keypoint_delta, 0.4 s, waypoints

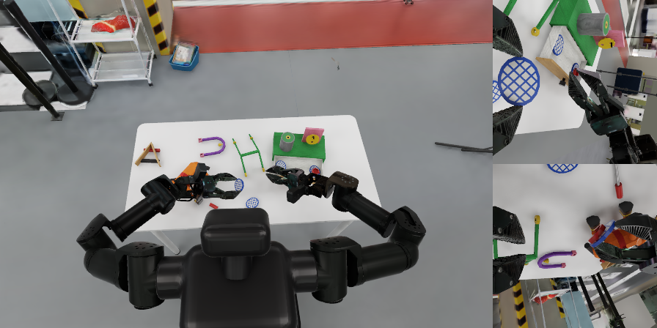R 100 1125 562, -77 45 46, -12 -81 58, 14. L -29 1136 505, 91 36 20, 28 -19 -94, 62. Camera 1280, 0 88 47, 100 0 0

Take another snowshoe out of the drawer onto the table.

R574486543573571482568594491 L620505480431598547441576466
